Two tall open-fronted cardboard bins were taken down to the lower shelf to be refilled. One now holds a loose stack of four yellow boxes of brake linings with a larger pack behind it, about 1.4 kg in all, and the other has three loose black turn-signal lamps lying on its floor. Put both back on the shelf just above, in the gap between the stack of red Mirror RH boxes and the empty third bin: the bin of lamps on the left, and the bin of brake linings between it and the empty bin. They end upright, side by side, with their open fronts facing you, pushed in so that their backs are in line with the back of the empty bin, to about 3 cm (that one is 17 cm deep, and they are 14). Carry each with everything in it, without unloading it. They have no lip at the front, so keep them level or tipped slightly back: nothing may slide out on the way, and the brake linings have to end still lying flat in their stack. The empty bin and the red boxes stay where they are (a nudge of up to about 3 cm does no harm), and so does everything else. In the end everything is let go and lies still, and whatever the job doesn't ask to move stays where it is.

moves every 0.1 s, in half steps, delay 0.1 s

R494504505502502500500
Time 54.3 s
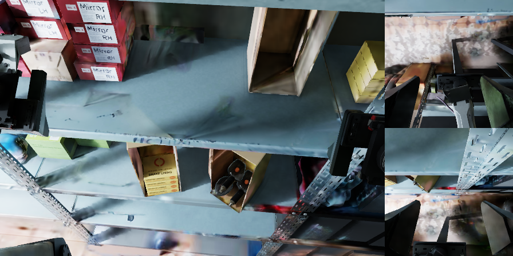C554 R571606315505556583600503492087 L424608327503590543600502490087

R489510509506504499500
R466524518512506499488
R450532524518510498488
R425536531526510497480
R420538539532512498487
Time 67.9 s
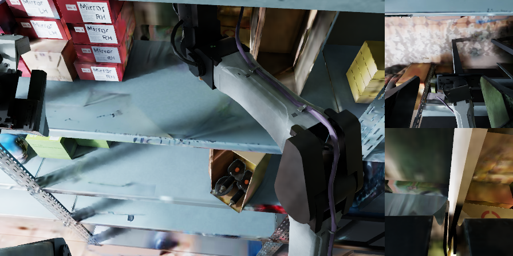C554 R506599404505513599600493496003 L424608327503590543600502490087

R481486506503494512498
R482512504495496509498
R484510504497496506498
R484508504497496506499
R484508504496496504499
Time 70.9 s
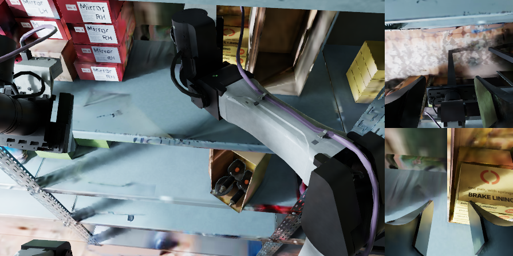C554 R505606386503517598600495498052 L438620325508584554599502483065

R536474317504510504515 L613546542564490481488
R546480320500508502520 L617546541558492477487
R555492325496504500512 L621546537551494474494
R587512345485506496513 L623542535545494473500
R615528360475508491506 L626542532539496471500
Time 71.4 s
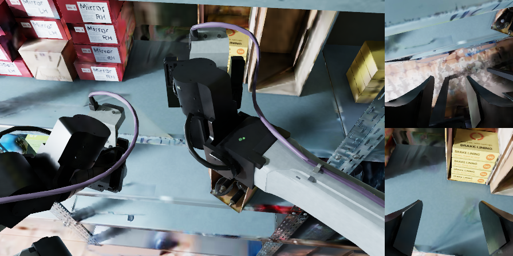C554 R507603353499517599600498502082 L463640324520567571595504469044

R642534381467508492500 L632542529535500470500
R651544392459502493500 L638548525531502470500
R654550400455498495500 L641546520531506468500
R650554401451492495500 L647540516530508464500
R634546400454484499500 L647534516530508462500
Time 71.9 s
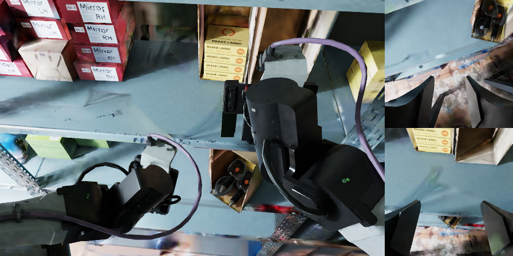C554 R534604335503533594600499497086 L486660323530558575591505459044

R622532400456476501500 L648532514530510460500
R607518410466478502500 L644532512532510460500
R590512419472480501500 L640532510534512460500
R548508440482478502500 L632536507534512462500
R522506459488478501500 L625540504536512464500
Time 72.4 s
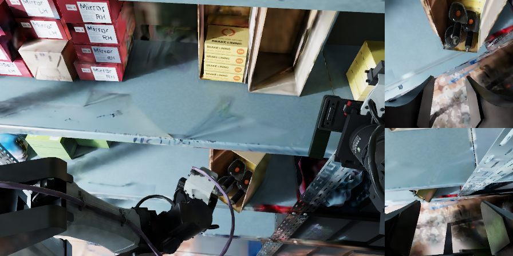C554 R569607321515553583598501482086 L510680322543548576586503449044

R490506479494474501500 L621530504534510464500
R478502484498478498500 L619518507532510462500
R474496487500482496500 L593496508524504465500
R478494486502488496500 L569490508519502472500
R483494488502490496500 L543478507514498478500
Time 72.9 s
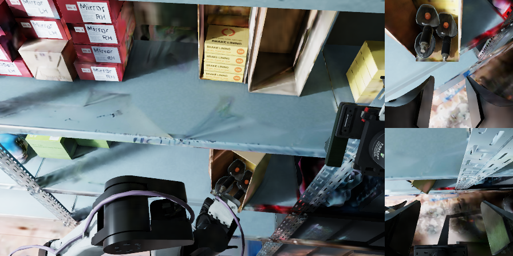C554 R572608319508558581599502489086 L526697321554535577581504442044

R485496488502492496500 L527478507510498483500
R485496488502492496500 L515480504509498489500
R487496487502494496500 L511484505507498491500
R487496487502494496500 L508488503507496493500
R487496487502494496500 L506492503506496495500
